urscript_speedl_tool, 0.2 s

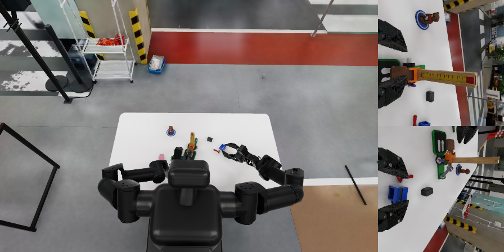R 259 1318 667, -64 46 62, 60 -20 77, 47. L -14 1302 650, 28 48 83, 95 -1 -32, 50. Camera 1384, 1 84 54, 100 -1 0

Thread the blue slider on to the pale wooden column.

speedl(in_tool([-0.054, 0.029, -0.052, 0.16, -0.08, 0.31]), a=5) # right
rq_move(124) # right
speedl(in_tool([-0.001, -0.002, 0.000, 0.00, 0.00, 0.00]), a=5) # left
rq_move(121) # left
